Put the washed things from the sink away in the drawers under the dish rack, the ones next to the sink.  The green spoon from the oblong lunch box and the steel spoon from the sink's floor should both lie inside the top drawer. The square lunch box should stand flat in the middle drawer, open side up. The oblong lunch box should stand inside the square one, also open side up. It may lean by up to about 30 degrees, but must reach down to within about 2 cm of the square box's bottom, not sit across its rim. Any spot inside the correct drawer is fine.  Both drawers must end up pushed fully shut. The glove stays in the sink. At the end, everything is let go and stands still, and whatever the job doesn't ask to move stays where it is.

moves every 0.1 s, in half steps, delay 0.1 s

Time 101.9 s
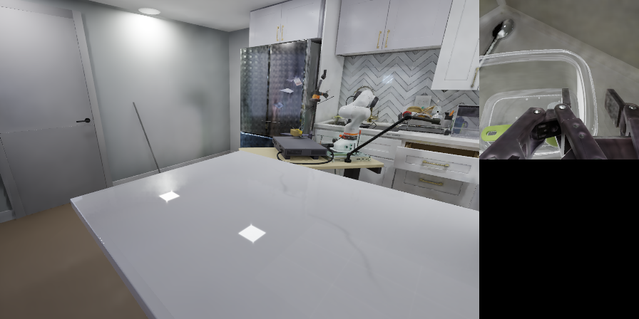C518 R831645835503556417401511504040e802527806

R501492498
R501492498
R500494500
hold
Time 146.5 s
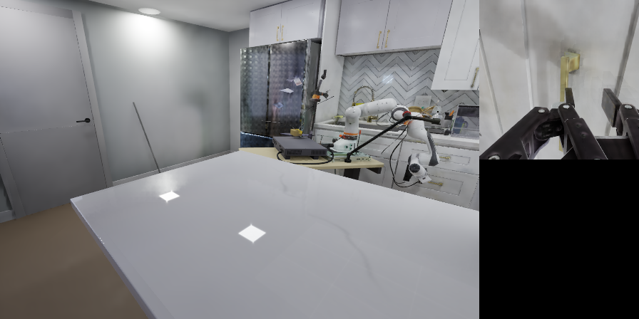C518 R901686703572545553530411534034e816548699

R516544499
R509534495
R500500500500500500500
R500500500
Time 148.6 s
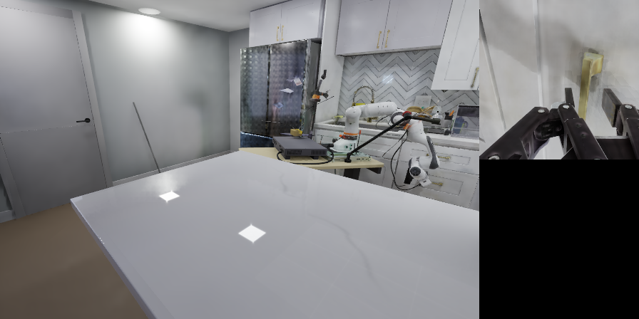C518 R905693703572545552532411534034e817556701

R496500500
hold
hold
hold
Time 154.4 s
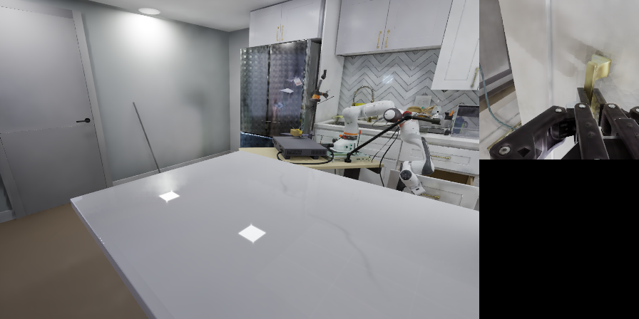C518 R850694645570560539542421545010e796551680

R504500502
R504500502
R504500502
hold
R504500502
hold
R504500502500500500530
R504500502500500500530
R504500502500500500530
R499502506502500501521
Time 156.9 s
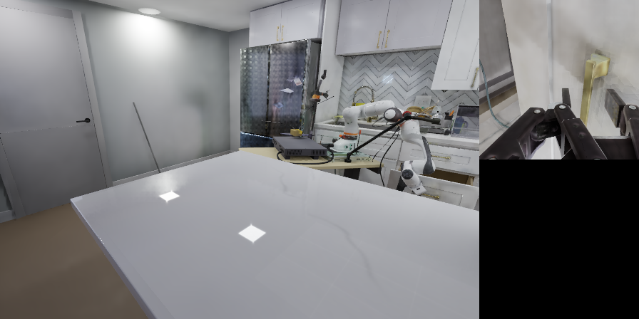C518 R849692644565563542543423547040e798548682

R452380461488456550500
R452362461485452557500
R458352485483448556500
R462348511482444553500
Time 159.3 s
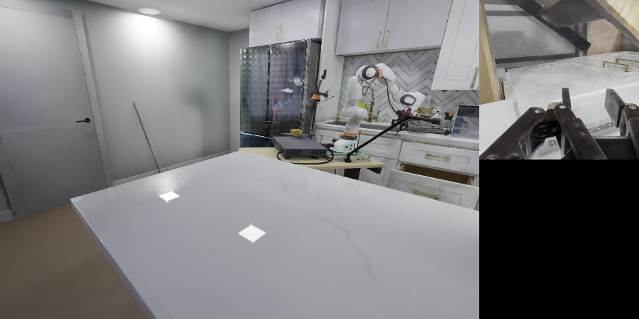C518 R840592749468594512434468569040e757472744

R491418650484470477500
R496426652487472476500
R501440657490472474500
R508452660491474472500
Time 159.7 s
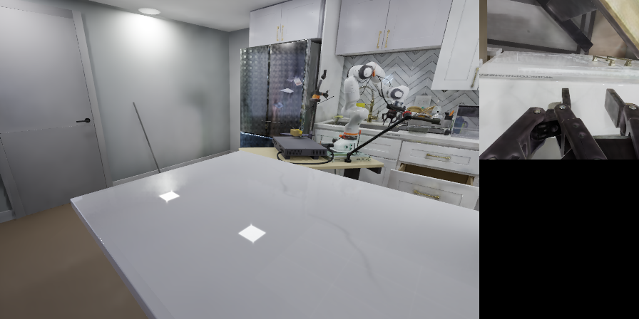C518 R836583775475597502421479557040e746471745

R516468668496478470500
R521480675499480469500
R526494679503480469500
R528504684505482469500
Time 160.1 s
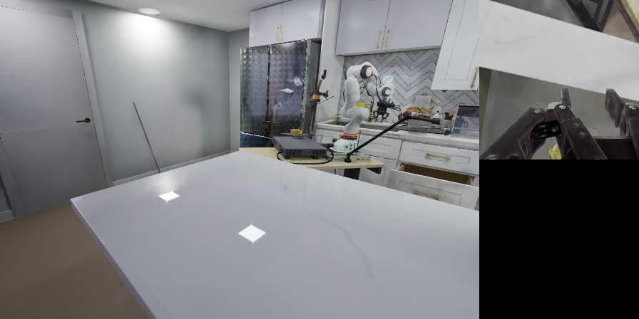C518 R834581802490599498411492545040e745471747

R533522687506482472500
R537532688507480475500
R543548689506476477500
R548562689507474479500
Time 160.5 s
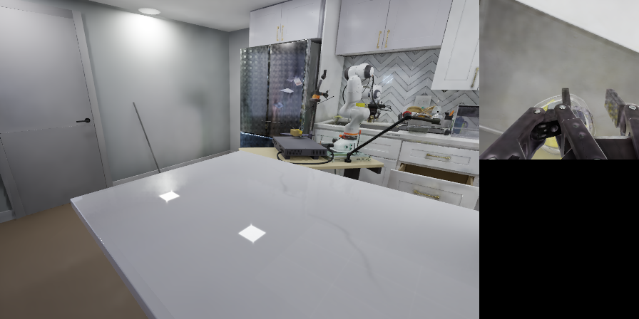C518 R832587828503600501406503534040e752472753

R550584683507470485500
R550602679507468490500
R552610656507470494500
R552612636506474496500
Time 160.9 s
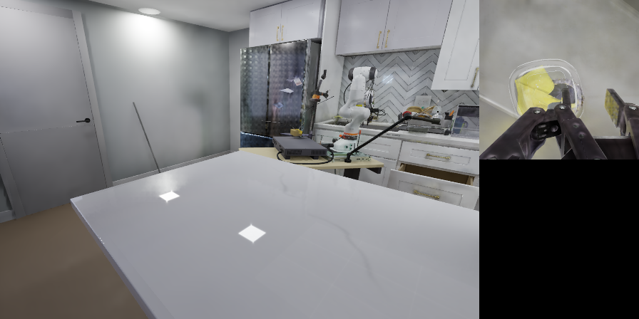C518 R833601851509599505402508517040e766475765

R551594605505480498500
R550576582504484500500
R549546562503488499500
R546526548503490497500
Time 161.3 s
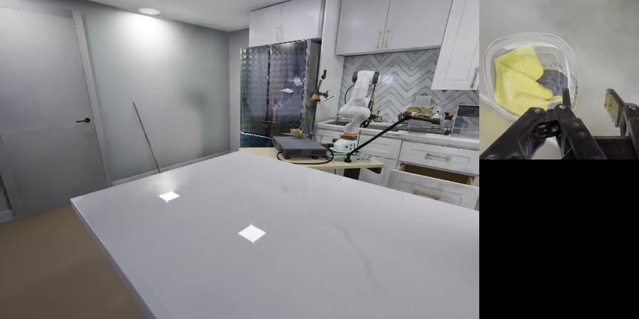C518 R834616861507599507400506508040e778481775

R545506536503494497500
R542498528
R540492523
R539492520
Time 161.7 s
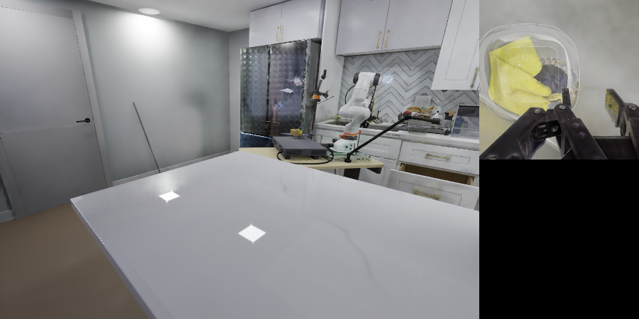C518 R835618863506599508400506506040e781483778

R537492519
R538494517
R535496514
R527500508
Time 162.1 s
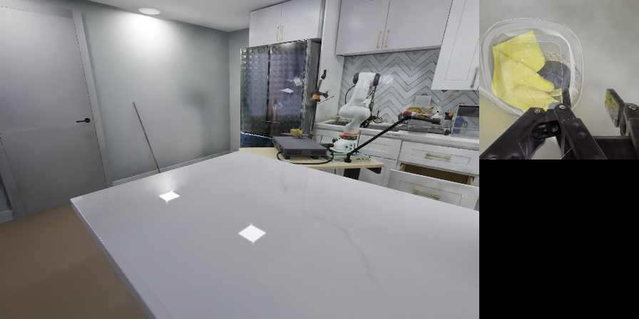C518 R837616865507599510400507505040e782484778

R517502501
R507502499
hold
R495498496
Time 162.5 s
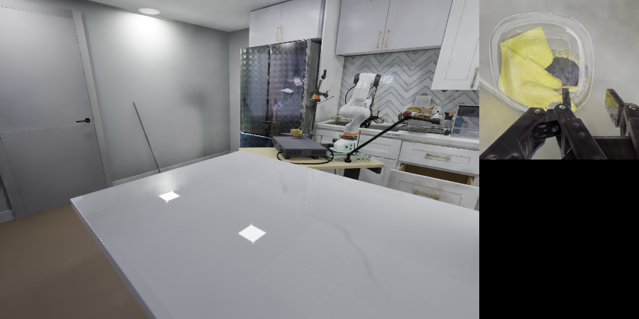C518 R840617866508599510400507505040e784485779

R495496496
R495496496
R495496496
R497496497
R496496498
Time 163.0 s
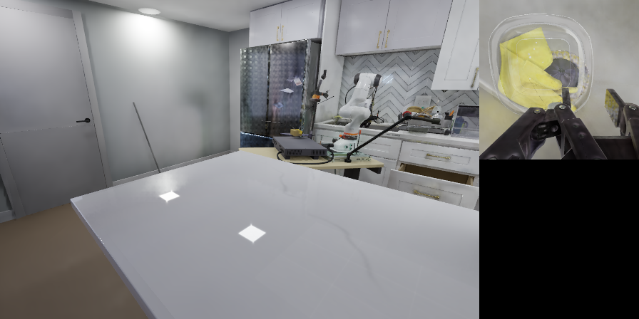C518 R840617866508599509400507505040e784485779

R496494498
R496494498
R491524505
R485556513499498502500
R482596520500498504500
R483630527502498505500
R492636532505500504500
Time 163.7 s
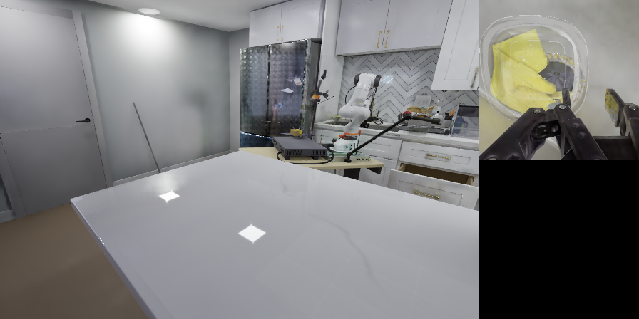C518 R837625866506600507400506502040e787488782

R500630533
R507610532504504502500
R510592531
R512572527504504500500
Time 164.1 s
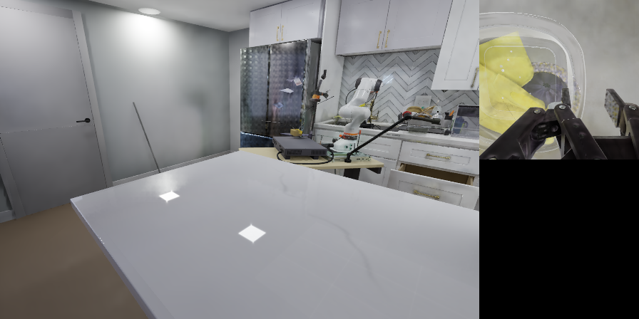C518 R835641868504600507400504501040e793496788

R511558525504504500500
R511546520504504500500
R510538518504504500500
R508530517505504498500
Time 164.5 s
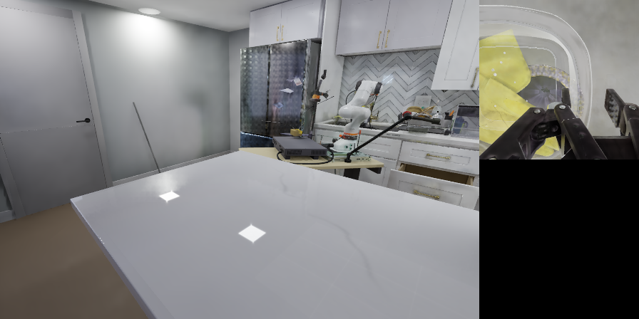C518 R836646869503600507400503501040e796500791

R504526515505504498500
R503522512505504498500
R503518512503504499500
R504516511503504499500
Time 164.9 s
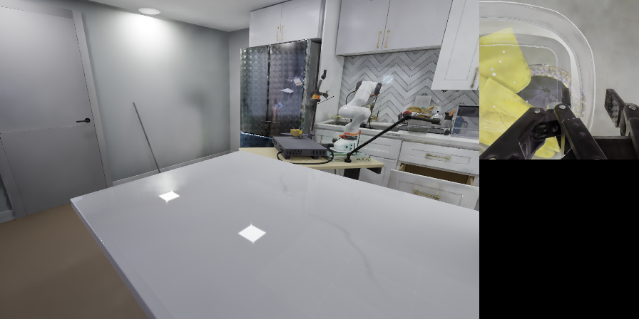C518 R836647870504600508400504500040e797502792

R504516511503506499500
R503516508
R502514505
R501508503
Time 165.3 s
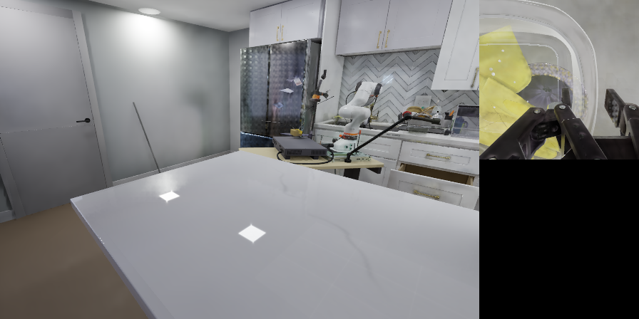C518 R837649871504600509400504503040e797503793

hold
hold
R500496500
R498496499
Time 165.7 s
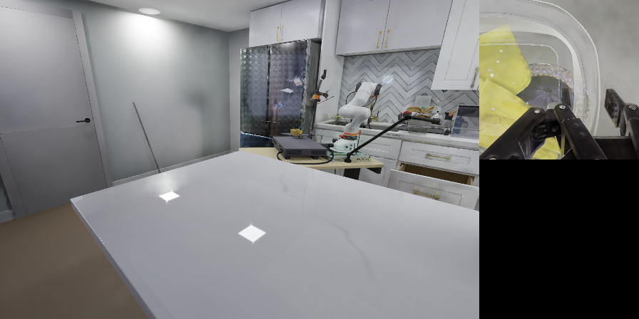C518 R837650872504599509400504503040e798504794

R499496497
R497496497
R497496497
R497496497
R497496497
R497496497
R497496497500498500460
R497496497500498500460
R497496497500500500462
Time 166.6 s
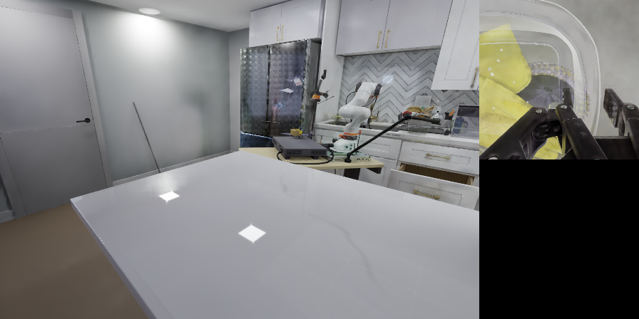C518 R837650872505599509400504503028e797504794

R497496497500500500472
R497498497500500500479
R497498497500500500480
R497498497500500500480
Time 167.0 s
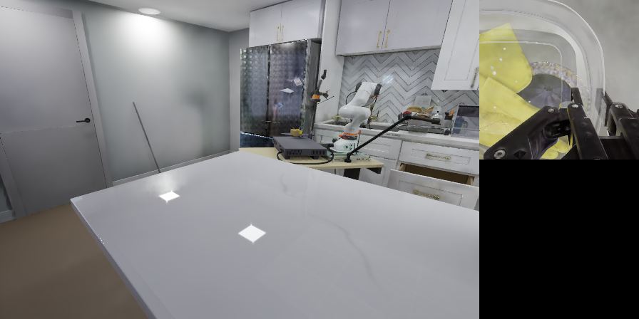C518 R837650872505599509400504503020e797503794

hold
hold
hold
hold
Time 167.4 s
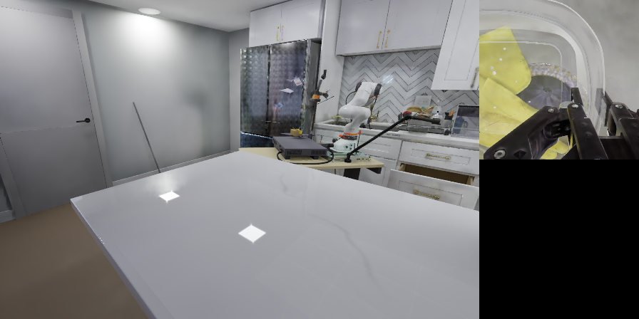C518 R837649871505600509400504503020e797503793

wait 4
R499484497500504500490
R498468495501506498490
R494430484501516498490
R487398474501524498490
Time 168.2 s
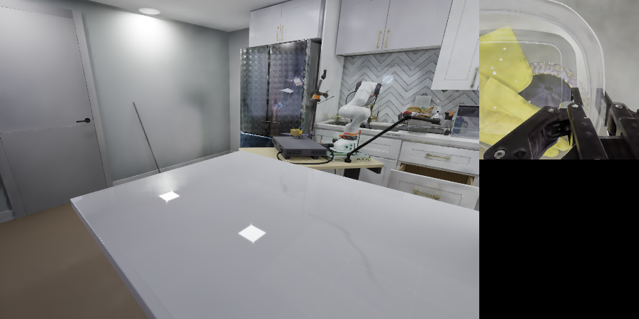C518 R837646871506599510400505506020e795500791

R480358458498538499490
R470328445497550501490
R465310433496562505490
R460304424494568508490
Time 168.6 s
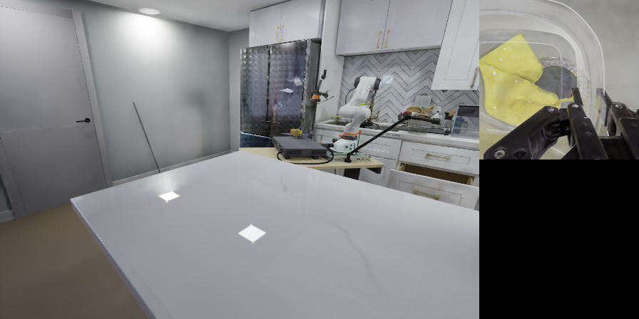C518 R836625868509599509404506528020e785488783

R458306419495574511490
R457310417496578514490
R461322403499586513490
R464334391500590513490
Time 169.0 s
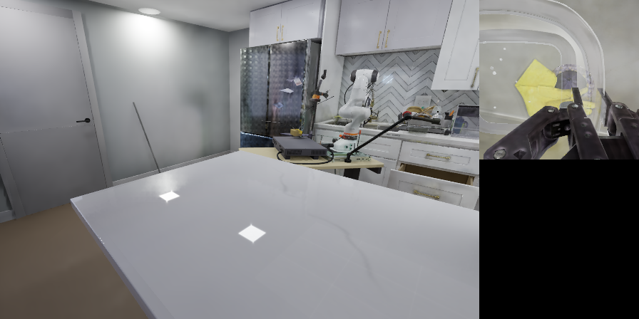C518 R832597857507600503422504563020e768476768

R471358366500594513490
R478380347501594512490
R488410329500592509490
R492434320500590509490
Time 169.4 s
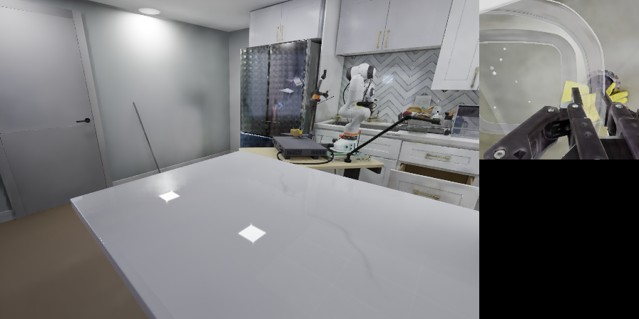C518 R831577836504600500461502592020e751472753

R495460318500584509490
R498476317501580507490
R503490319501576507490
R507498321501572507490
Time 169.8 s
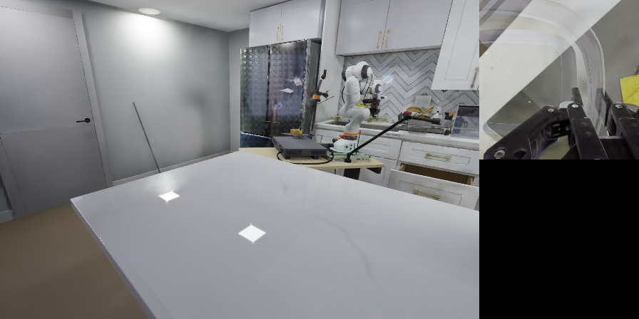C518 R833574807501600497504503600020e738472743

R513506321502572505490
R518510321500572504490
R524514322501572503490
R528518324501572503490
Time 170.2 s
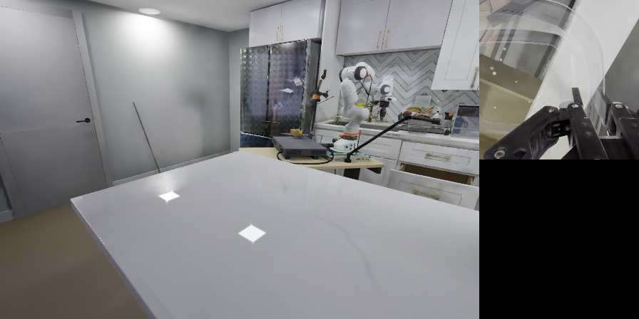C518 R836577778497600498542503591020e730474740

R535522327501574503490e499498530
R541524328500576500490e521492536
R552530328501578498490
R558538329501578498490
